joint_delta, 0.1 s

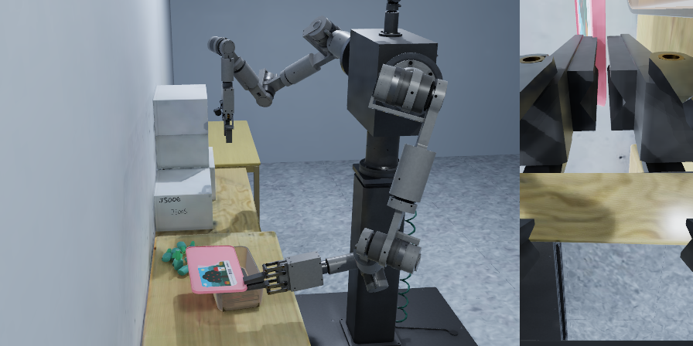R joints 131 -52 -83 -100 51 139 27, 399 -474 290, 1 -1 -100, 3 -100 1, 74. L joints 74 82 12 -67 53 105 -45, 386 291 105, 99 8 -13, -13 0 -99, 5. Camera 512 1774 972, -10 -93 -34, -99 10 0

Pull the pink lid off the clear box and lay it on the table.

L464361501379487450491495
